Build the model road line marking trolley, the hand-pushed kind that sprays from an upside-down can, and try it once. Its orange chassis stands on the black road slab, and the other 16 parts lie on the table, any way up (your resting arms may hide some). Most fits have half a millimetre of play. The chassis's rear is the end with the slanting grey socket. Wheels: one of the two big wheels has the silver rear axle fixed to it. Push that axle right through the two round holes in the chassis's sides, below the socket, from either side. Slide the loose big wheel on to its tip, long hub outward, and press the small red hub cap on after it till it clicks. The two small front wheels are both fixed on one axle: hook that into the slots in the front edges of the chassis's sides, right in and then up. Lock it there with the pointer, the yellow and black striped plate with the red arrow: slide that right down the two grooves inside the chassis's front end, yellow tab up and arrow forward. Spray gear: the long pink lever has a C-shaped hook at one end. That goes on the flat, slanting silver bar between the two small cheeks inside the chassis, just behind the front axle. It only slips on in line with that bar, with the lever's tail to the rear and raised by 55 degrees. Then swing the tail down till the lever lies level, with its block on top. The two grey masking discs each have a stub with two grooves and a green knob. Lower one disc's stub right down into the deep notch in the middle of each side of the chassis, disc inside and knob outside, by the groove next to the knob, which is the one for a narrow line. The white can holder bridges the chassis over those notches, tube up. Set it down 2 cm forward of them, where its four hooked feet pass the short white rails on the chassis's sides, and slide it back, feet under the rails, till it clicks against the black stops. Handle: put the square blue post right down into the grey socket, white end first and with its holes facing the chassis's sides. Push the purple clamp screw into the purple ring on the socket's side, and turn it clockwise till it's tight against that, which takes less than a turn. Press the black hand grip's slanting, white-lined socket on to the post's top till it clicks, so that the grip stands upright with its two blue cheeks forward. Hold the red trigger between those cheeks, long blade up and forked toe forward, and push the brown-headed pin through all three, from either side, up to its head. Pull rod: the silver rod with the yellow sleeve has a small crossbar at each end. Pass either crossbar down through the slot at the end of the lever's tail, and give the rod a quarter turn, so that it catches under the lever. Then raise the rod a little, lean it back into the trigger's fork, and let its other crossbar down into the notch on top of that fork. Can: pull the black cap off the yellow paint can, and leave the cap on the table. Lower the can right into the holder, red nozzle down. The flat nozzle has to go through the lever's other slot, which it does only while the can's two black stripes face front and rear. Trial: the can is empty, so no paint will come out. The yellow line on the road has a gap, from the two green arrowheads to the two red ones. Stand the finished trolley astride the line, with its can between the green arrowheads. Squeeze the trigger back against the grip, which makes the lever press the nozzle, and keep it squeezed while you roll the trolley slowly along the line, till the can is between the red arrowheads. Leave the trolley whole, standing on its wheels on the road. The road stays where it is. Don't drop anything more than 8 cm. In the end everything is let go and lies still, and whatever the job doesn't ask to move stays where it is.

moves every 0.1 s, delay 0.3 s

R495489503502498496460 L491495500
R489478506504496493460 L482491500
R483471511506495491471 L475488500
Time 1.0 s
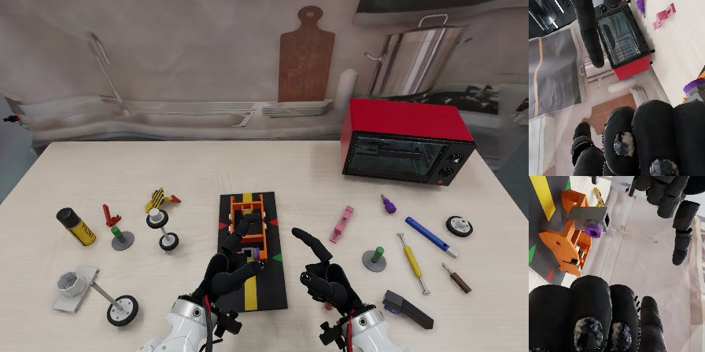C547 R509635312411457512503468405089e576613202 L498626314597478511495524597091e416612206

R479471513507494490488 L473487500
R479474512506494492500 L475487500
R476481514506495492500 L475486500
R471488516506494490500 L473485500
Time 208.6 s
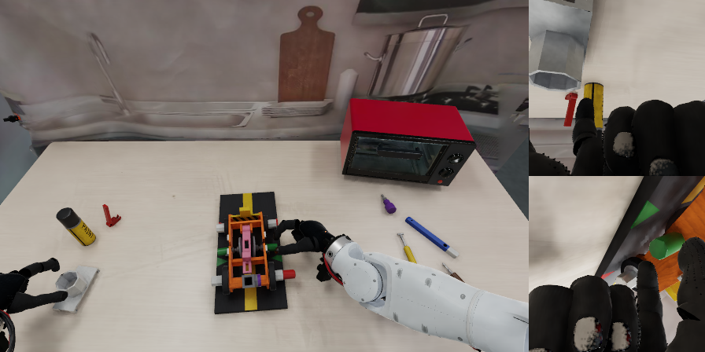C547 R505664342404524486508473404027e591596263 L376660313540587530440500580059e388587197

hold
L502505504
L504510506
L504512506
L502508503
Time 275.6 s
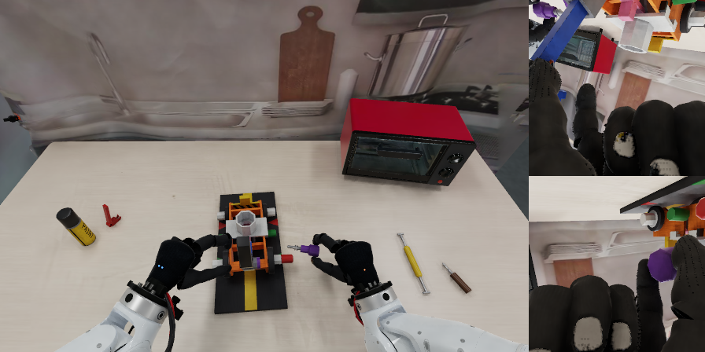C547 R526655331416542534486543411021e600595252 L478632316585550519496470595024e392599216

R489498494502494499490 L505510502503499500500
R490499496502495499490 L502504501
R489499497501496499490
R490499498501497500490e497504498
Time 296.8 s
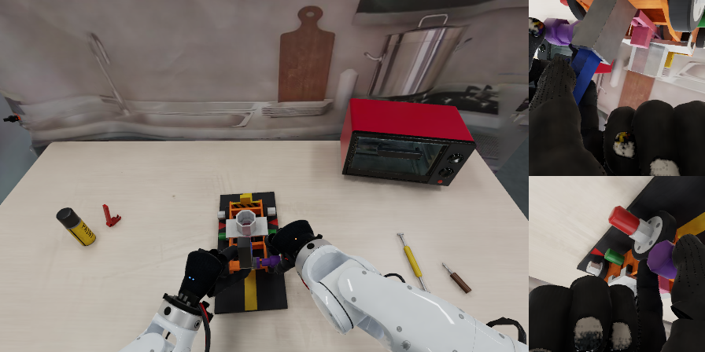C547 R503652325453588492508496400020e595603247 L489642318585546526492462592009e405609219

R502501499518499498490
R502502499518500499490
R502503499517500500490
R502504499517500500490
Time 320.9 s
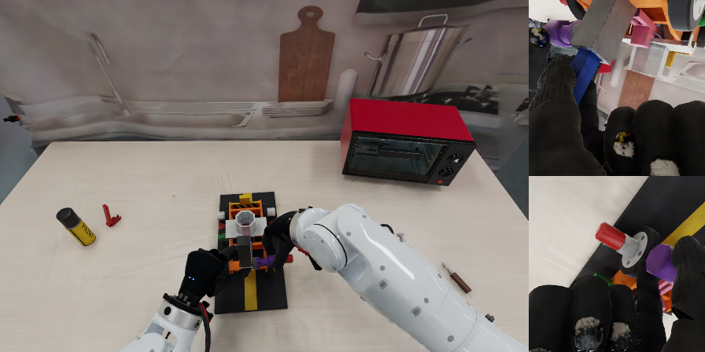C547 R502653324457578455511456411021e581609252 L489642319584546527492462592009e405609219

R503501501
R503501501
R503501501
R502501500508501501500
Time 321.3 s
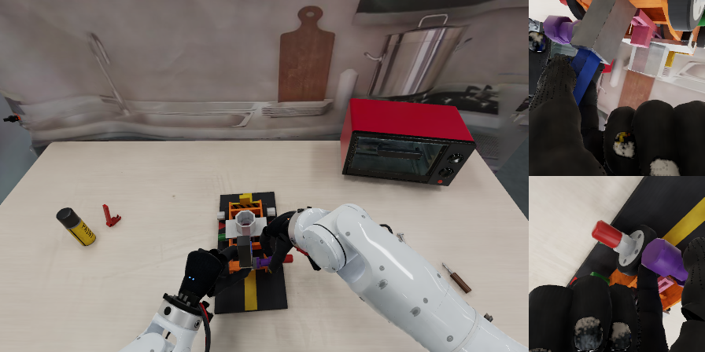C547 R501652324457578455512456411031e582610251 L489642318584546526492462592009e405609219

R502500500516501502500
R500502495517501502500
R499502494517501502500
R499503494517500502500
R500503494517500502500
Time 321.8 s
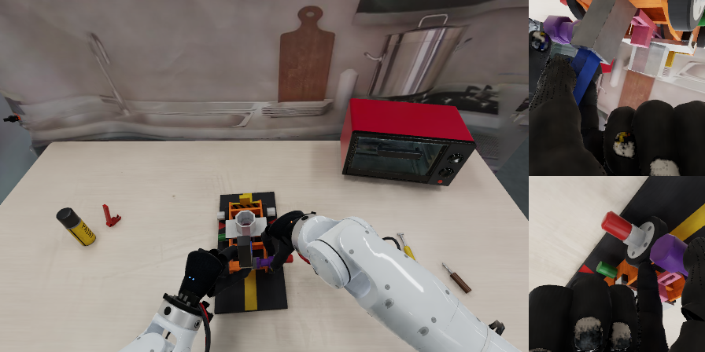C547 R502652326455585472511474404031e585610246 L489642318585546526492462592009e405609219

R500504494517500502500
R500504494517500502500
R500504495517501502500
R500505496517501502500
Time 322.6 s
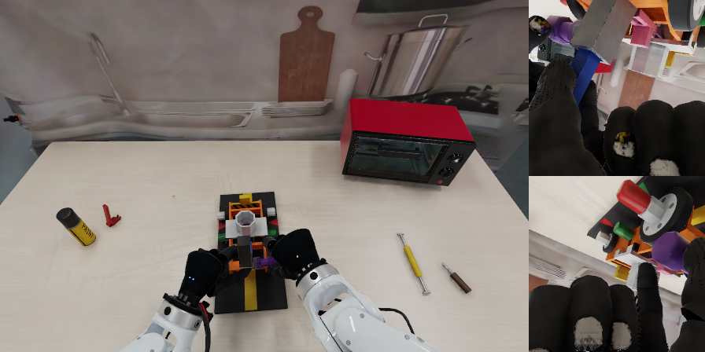C547 R502651325449584518509526404031e589610230 L489642318585546526492462592009e405609219

R500506497517501502500
R500506498517501502500
R501506498517500502500
R502506499518500502500
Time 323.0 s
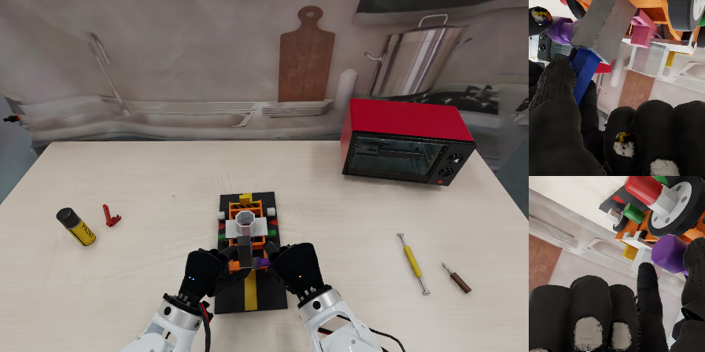C547 R502651325446574540507551415032e586612226 L489642318585546526492462592009e405609219

R503506500509501501500
R502506501
R502501501
hold
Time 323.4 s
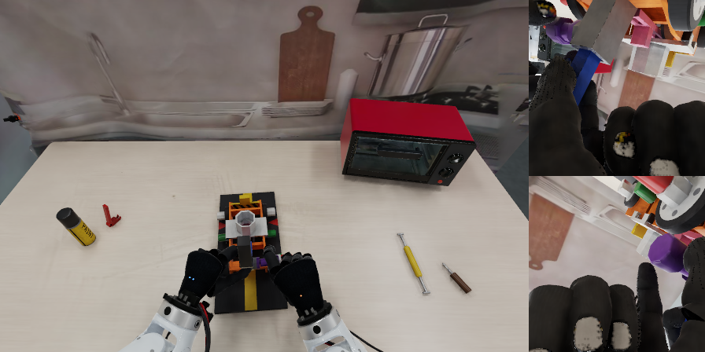C547 R502653324444560557505572430032e580616224 L489642318585546526492462592009e405609219

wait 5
R500502502500500500495
R501504503500500500495
R500502503501500500470
R500500502501500500471
R500499501500500500481
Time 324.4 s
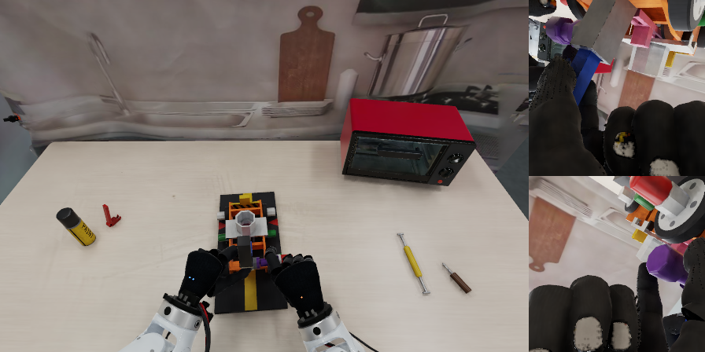C547 R502654324444560557505571430031e579616224 L489642318585546526492462592009e405609219

R500499500500500500481
R500499500500500500481
R500499500493500498490
R499498499485500496490
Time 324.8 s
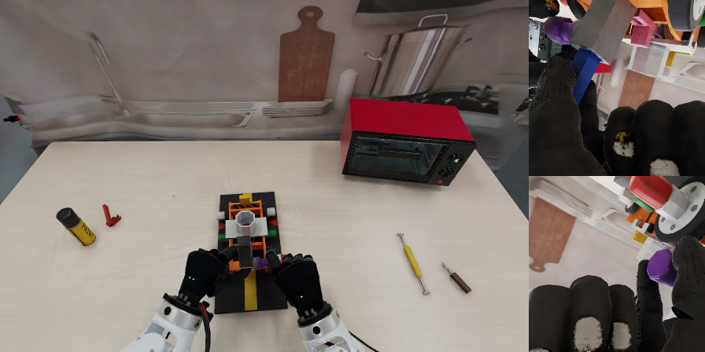C547 R502654325445560558504571430022e579616225 L489642318585546526492462592009e405609219

R498496498482500496490
R498496498482501496490
R498495498482501496490
R497495498482500496490
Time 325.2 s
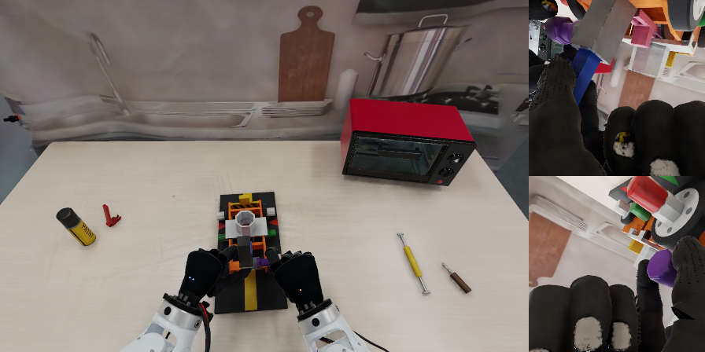C547 R503654325447570548506560420022e582614225 L489642318585546526492462592009e405609219

R497495499483499498490
R497495500483499499490
R498496500482499499490
R498496500482499499490
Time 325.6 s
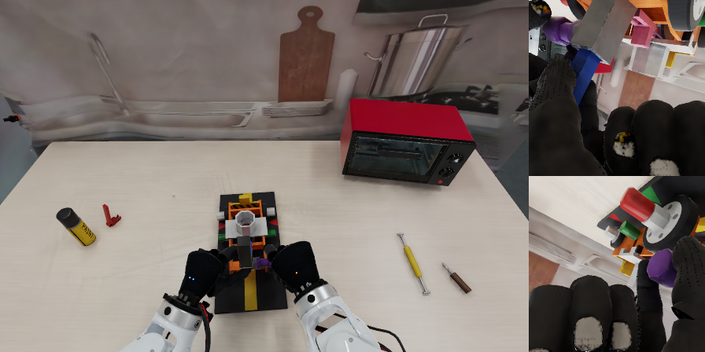C547 R502654324453584527507535407022e587612228 L489642318585546526492462592009e405609219

R498495501483499498490
R498496501483500498490
R497496501482500499490
R497496501482499499490
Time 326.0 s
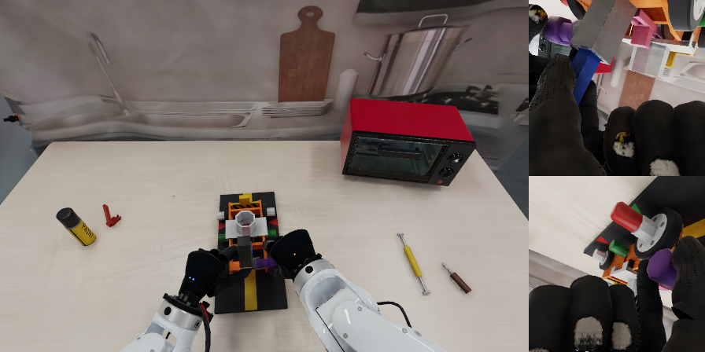C547 R502654324454589503508508401022e588611233 L489642318585546526492462592009e405609219

R498496502483499499490
R498497502483500499490
R498497502482500499490
R498497502482499499490
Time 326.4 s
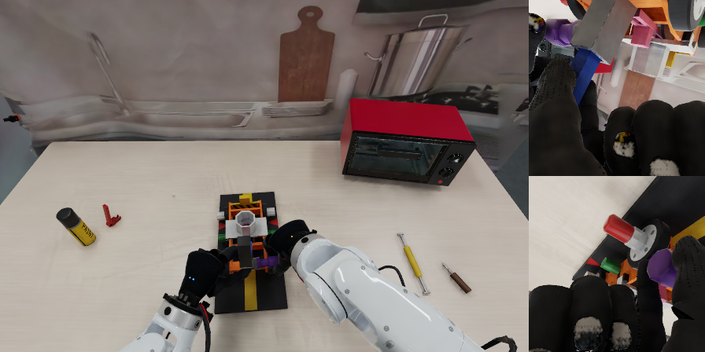C547 R502654324457588479508480402022e585611242 L489642318585546526492462592009e405609219

R498497502490499499490
R498497502
R498498501
R498498501
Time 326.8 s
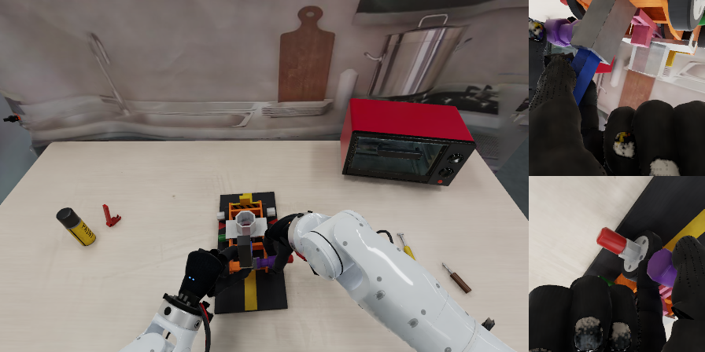C547 R502654324458580457508456410022e580611250 L489642318585546526492462592009e405609219

R498498501
R498498501
R498498501
R498498501
R498498501
R499499500
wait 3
R500500500
R500500500500500501517
R500500500500500501517
R500500500500500500514
R505504499
R504504499
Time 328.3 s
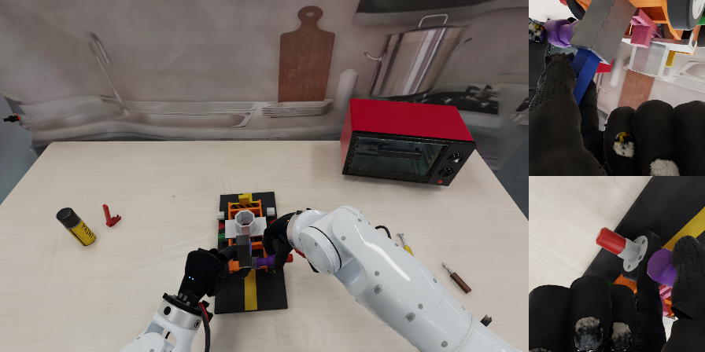C547 R501653324458580457508456411026e579611251 L488642319584546527492462592009e405609219

R503504499
R503503500
R502502500507500500500
R502502500515501501500
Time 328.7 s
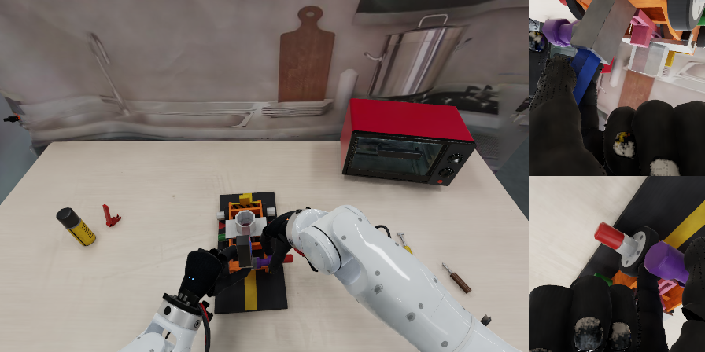C547 R501652324458580457508456411032e580611251 L488642319584546527492462592009e405609219

R499502496518500503500
R497501494518499503500
R498501495517499503500
R498501495517499503500
R499501496518500503500
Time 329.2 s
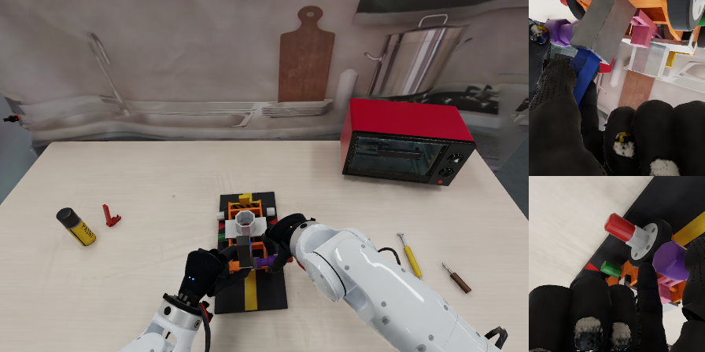C547 R502653325456587476508477403032e584611244 L489642319584546526492462592009e405609219

R499502496518500503500
R499502496517500502500
R500503496517500502500
R499503497517499503500
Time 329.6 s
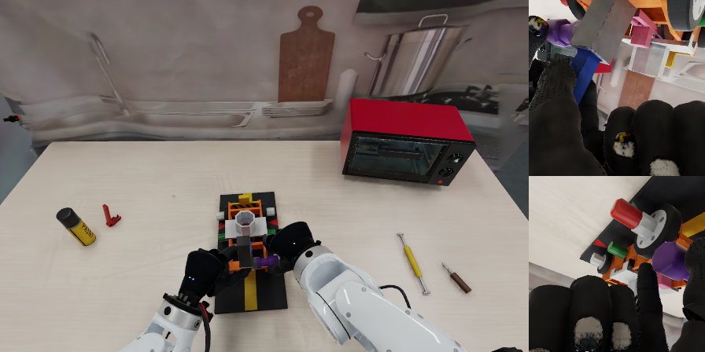C547 R502652325452588504509509401033e587611234 L489642318584546526492462592009e405609219

R500504497517499502500
R500503497517500502500
R499503497517500503500
R499503497518500502500
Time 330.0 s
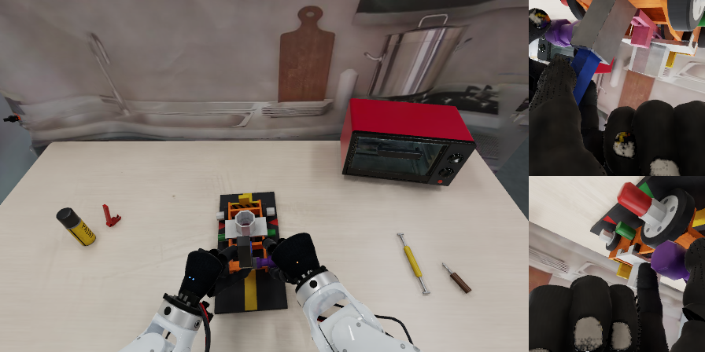C547 R502652325450583524508532406033e588611228 L489642318585546526492462592009e405609219

R499503498518500502500
R499504498517499502500
R500504499517499502500
R501503500510500501500
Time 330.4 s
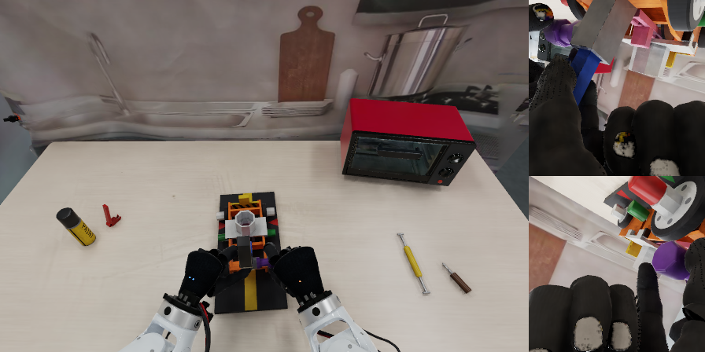C547 R502652325446570548507560420033e584614224 L489642318585546526492462592009e405609219

R502503502
R501498502
R500497502
R500497502
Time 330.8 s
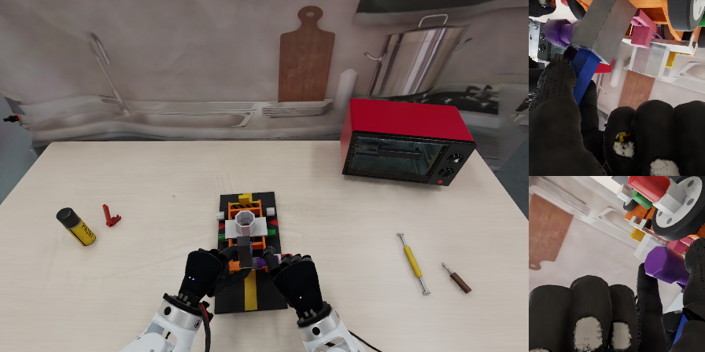C547 R502653324445561557507571430033e580616224 L489642318585546526492462592009e405609219

R500497501
R500498501
hold
hold
hold
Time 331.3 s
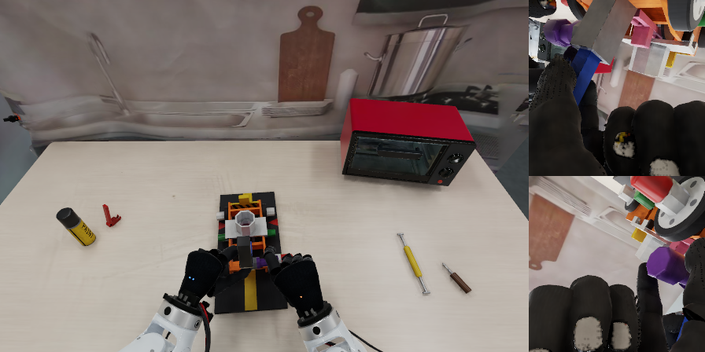C547 R502653324445561557507571430033e579616224 L489642318585546526492462592009e405609219

hold
R500501500500500500494
R501501499500500500494
R501501499500500500470
R501501499500500500472
R501501500500500500481
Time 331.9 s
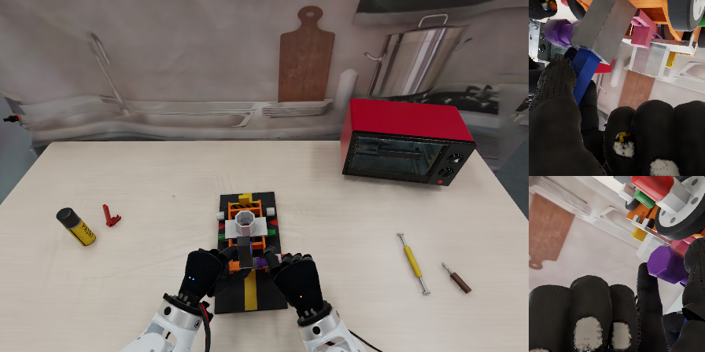C547 R502653324445561557506572430031e579616224 L489642318585546526492462592009e405609219

R501501500500500500481
R501501500500500500481
R500500500492500499490
R500500500484500499490
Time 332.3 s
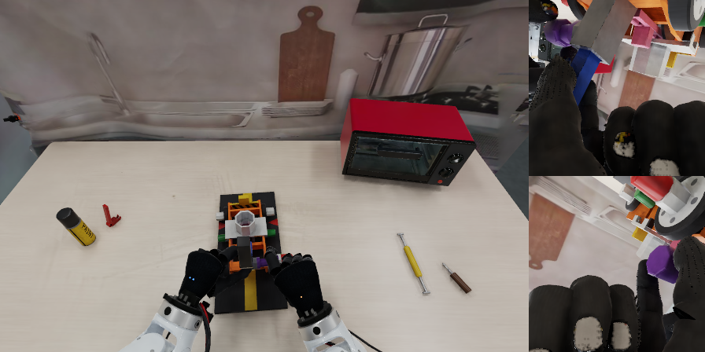C547 R502653324445560557506572430023e580616224 L489642318585546526492462592009e405609219

R500500500482499499490
R499500499483499499490
R499500500483499499490
R499499500482498499490
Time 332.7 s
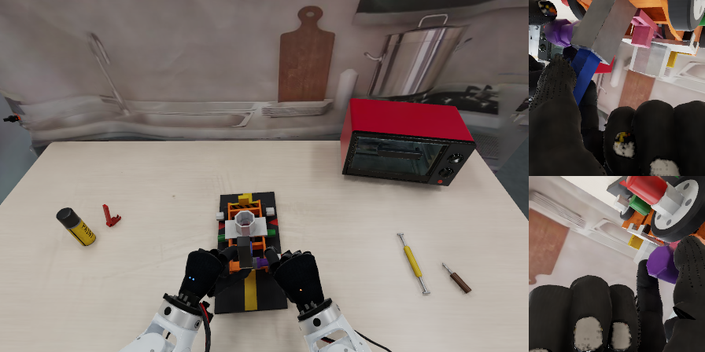C547 R502653324445569548507561421023e583614224 L489642318585546526492462592009e405609219

R499499499482499498490
R499498499483499498490
R499498500483499498490
R499498500483499498490
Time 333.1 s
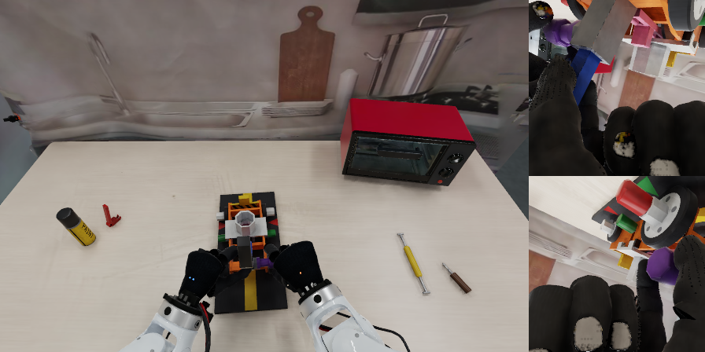C547 R502653324446580527509538408022e587612227 L489642318585546526492462592009e405609219

R499498500483500499490
R500498500483500498490
R499499500483499498490
R499499500483499498490
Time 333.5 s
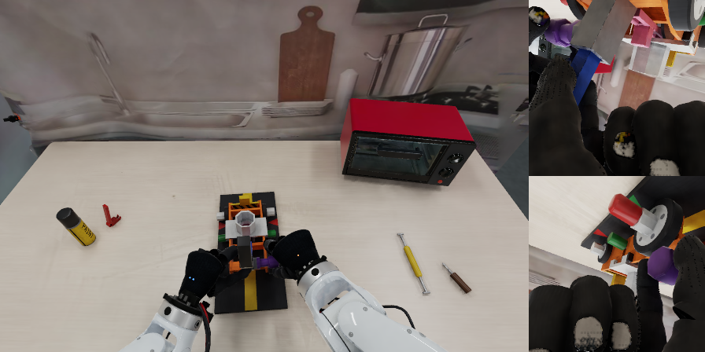C547 R502653324448585506510512401022e588611231 L489642318585546526492462592009e405609219

R499499500483500498490
R499499500483500498490
R499500500490499499490
hold
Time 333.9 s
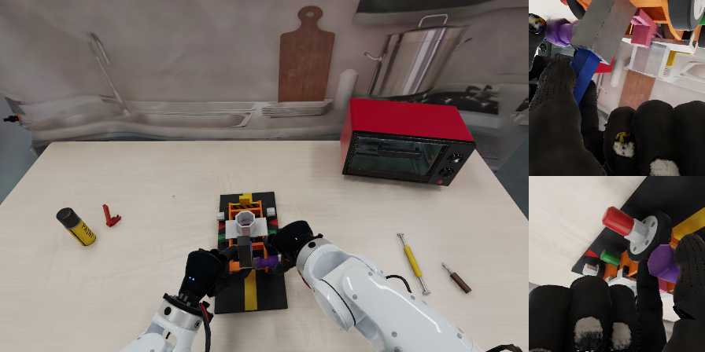C547 R502653324450585484510487401022e587611238 L489642318585546526492462592009e405609219

hold
hold
hold
R499500499493500499490
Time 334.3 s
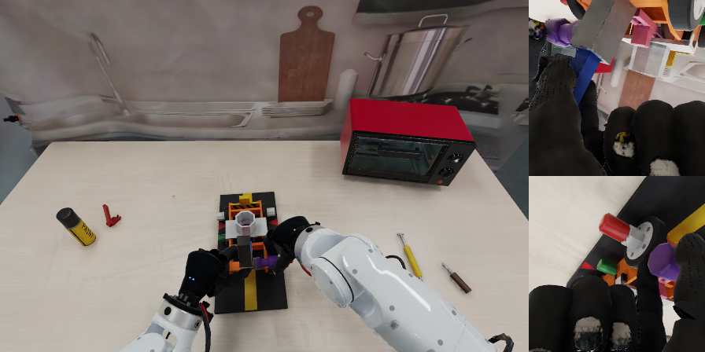C547 R502653324451583474510475404021e585611243 L489642318585546526492462592009e405609219

R499501499486500499490
R500501500483499499490
R500501499483499498490
R500501499491500499490
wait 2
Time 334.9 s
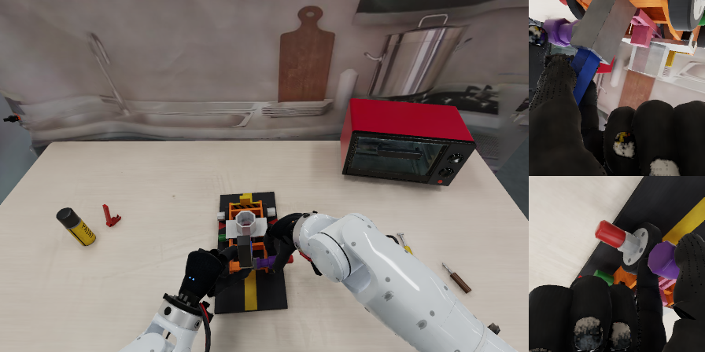C547 R502653324452577458509457410021e582610249 L489642318585546526492462592009e405609219

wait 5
R500501499499500499521
R500501499499500499521
R500501499500500500513
hold
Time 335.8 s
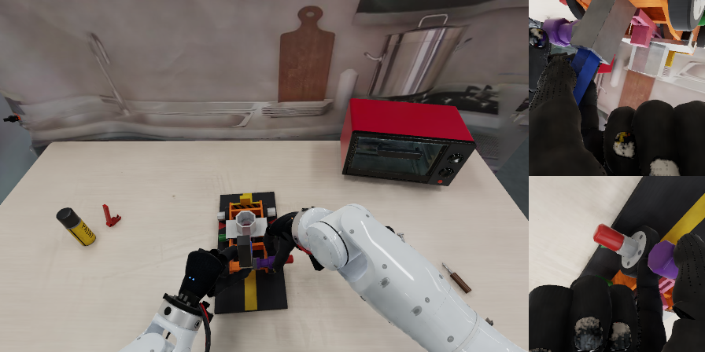C547 R502653324452575455509453412021e580610251 L489642318585546526492462592009e405609219

hold
hold
hold
R503500501
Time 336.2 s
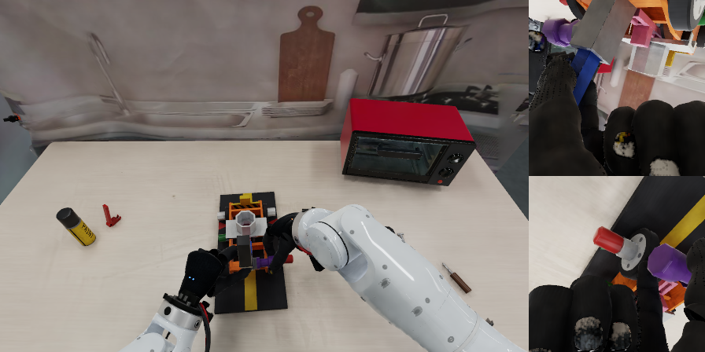C547 R502653324453575454509453412032e581610251 L489642318585546526492462592009e405609219

R507500501
R509500502
R506501502
R507501503
R509501503
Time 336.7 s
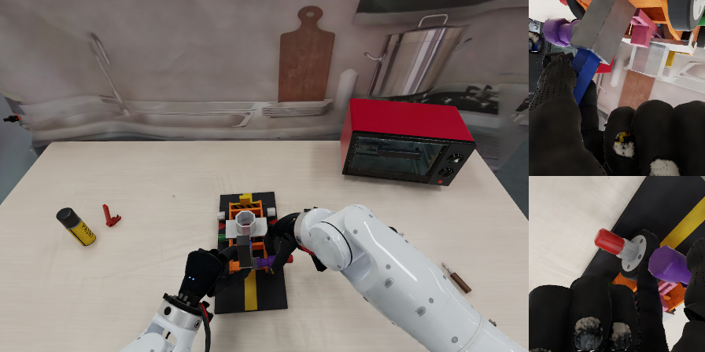C547 R503653324452575454510452413034e582610250 L489642318585546526492462592009e405609219

R511501503
R509500503
R504497504
R502496504
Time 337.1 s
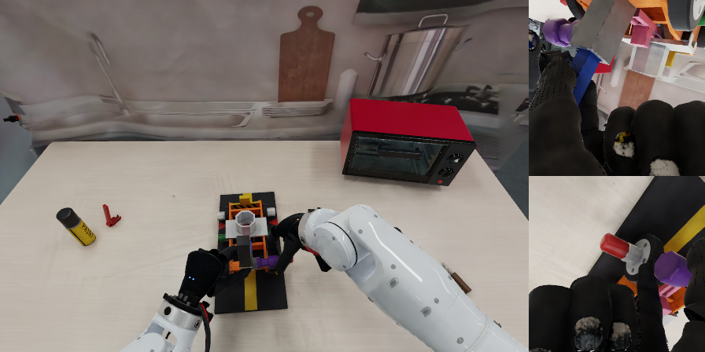C547 R505653324453575454510452413034e583610250 L489642318585546526492462592009e405609219

R500496504
R500497504
R500497504
R500497504
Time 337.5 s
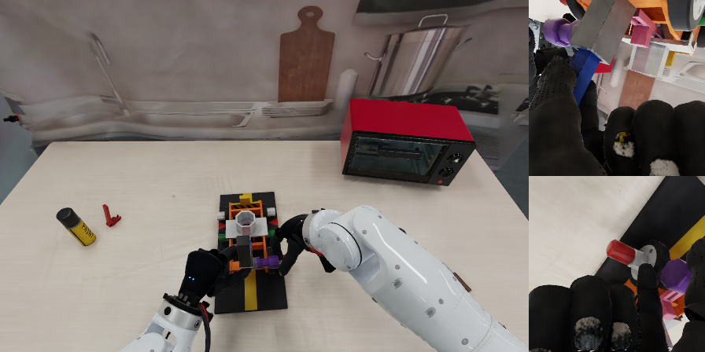C547 R507654324453575453509452413034e584609249 L489642318585546526492462592009e405609219

R500497504
R500498503
R500499502
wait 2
L500500500500500500521
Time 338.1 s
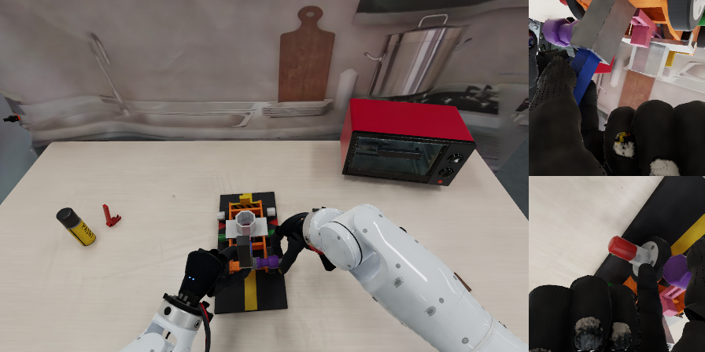C547 R507653324452575454509452413034e584609250 L489642318585546526492462592009e405609219

L500500500500500500521
L500499500500500500511
L500497500
L500497500
L500497500
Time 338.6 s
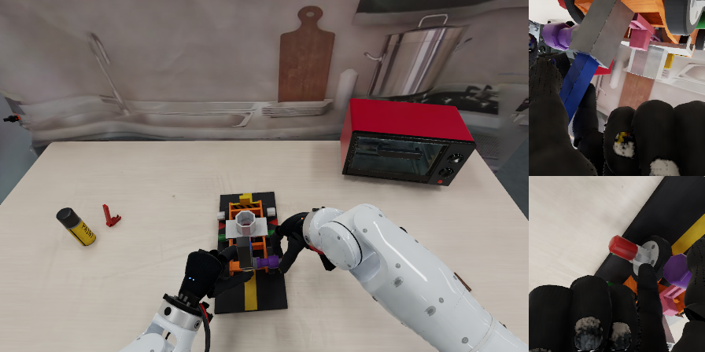C547 R507653324452575454509453412034e584609250 L488643318584547526493462592022e405609219

L500498500
L496497499
L492495498
L490494498
L491494498
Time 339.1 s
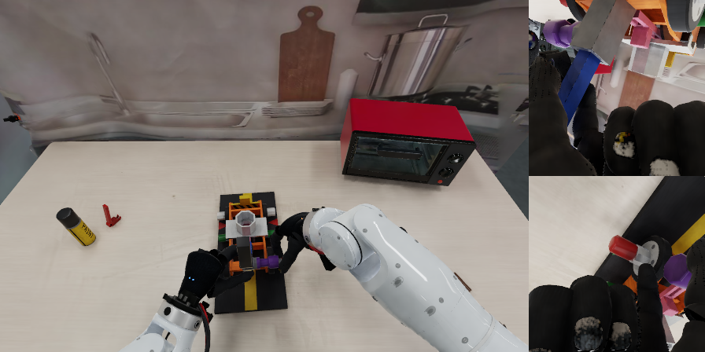C547 R507653325452575454509453412034e584609250 L488642318584547526492462592023e404609218

L484494500500501503500
L476493502500502507500
L470496510500503512493
L470500516499503515493
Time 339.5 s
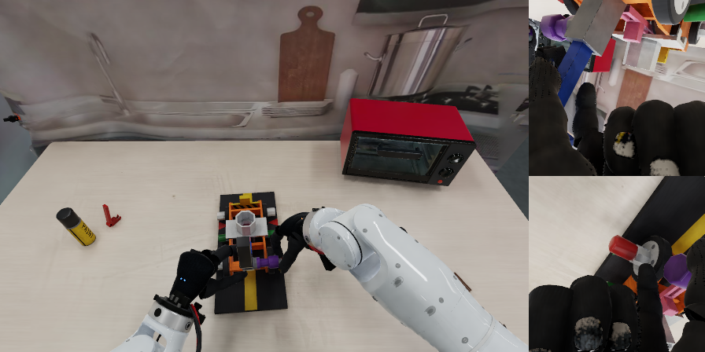C547 R507653325452575454509453412034e584609250 L484641317584547526493462592023e400606218

L478499515500502511500
L478498515500503511500
L473501516499504515500
L476498516501503512500
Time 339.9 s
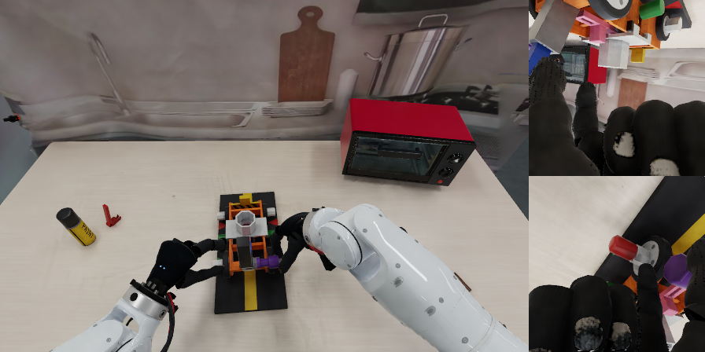C547 R507653325452575454509453412034e584609250 L473641321576561522503463593019e392599220

L478499515501503512500
L472503517500503515500
L476501516500502512500
L477501516500503512500
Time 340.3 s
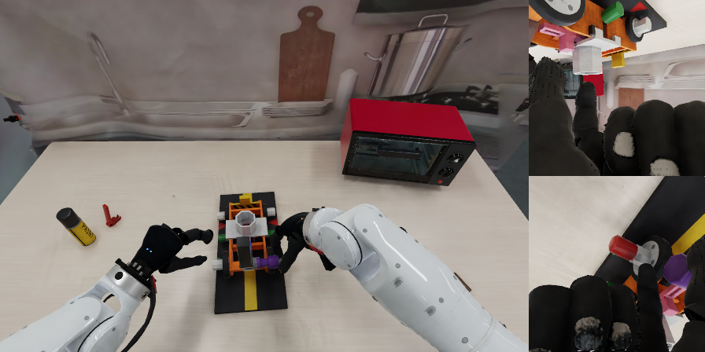C547 R507653325452575454509453412034e584609250 L464641326565574518513466593019e386593224

L472503517499504515500
L475501515500502512500
L477501515500502512500
L473504516499504515500
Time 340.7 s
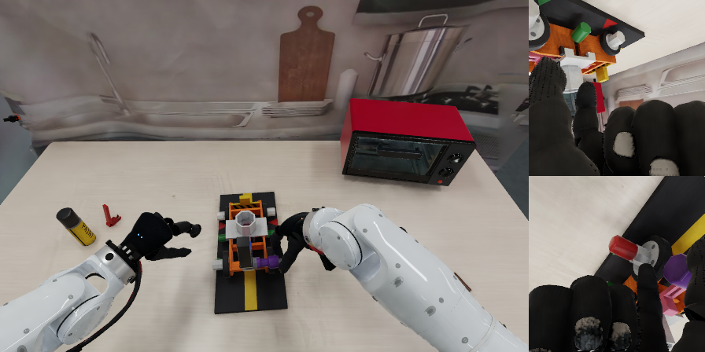C547 R507653325452575454509453412034e584609250 L454643332550585514524471592019e382588228

L476501515500503512500
L476502515500502512500
L472504517499503515500
L476501515499502512500
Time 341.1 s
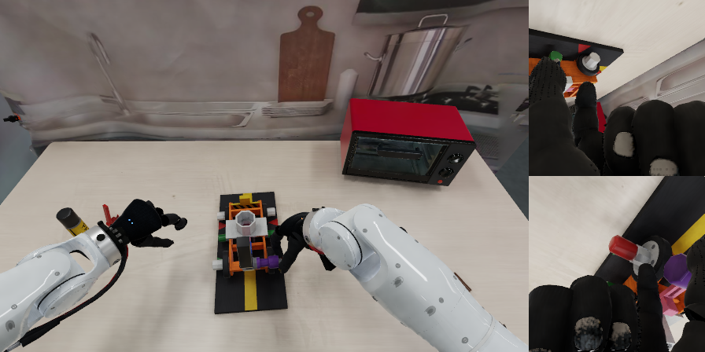C547 R507653325452575454509453412034e584609250 L442644339532594512534477591019e380584233

L477501515499502511500
L472504517499504515500e503501512
L477502516500502512500
L478500516500502511500
